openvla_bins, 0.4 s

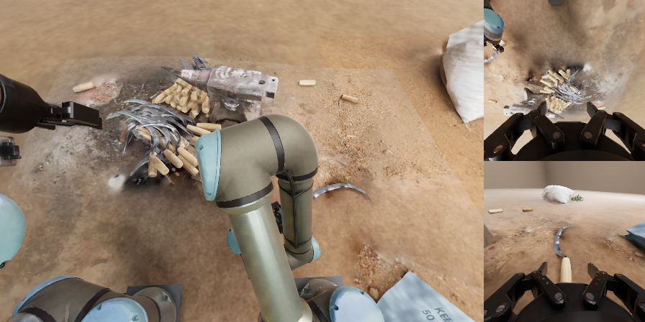R 202 221 829, 70 -3 71, 48 75 -45, 87. L -335 -75 426, -3 3 100, -100 3 -3, 88. Camera 957, 2 -50 -87

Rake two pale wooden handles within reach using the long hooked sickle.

147 132 168 132 129 126 254 128 128 128 128 128 128 255
